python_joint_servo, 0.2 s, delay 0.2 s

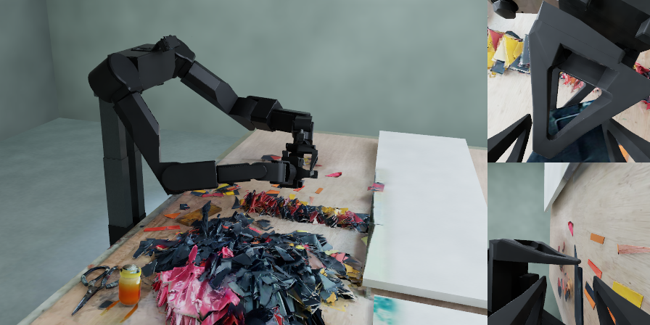R joints -37 5 32 -63 -93 -8 52, 550 55 108, 27 91 -31, 5 -33 -94, 50. L joints 50 -19 -41 56 47 -59 -55, 537 58 108, 10 -66 -75, -98 -18 2, 74. Camera 980 -1734 812, -32 88 -34, 94 34 0
right.servo_j([-0.645, 0.089, 0.556, -1.095, -1.623, -0.144, 0.904])
right.gripper.move(0.050)
left.servo_j([0.876, -0.327, -0.714, 0.985, 0.828, -1.036, -0.953])
left.gripper.move(0.074)

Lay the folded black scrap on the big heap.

left.servo_j([0.889, -0.323, -0.717, 0.989, 0.829, -1.033, -0.957])
left.gripper.move(0.034)
